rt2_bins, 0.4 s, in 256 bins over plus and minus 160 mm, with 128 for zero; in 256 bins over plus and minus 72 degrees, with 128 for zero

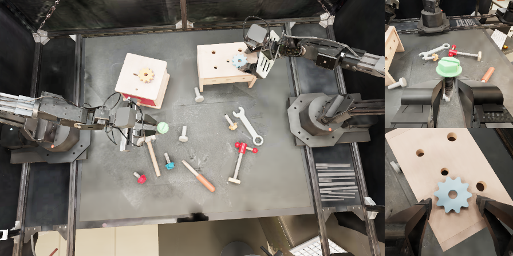R 193 -197 145, 28 57 -77, 90 -43 2, 59. L -40 92 196, -10 -90 -43, -99 11 -1, 9. Camera -216 2 931, 23 -1 -97, -6 -100 0

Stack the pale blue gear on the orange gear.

0 131 135 125 126 129 129 0 128 128 128 128 128 128 255
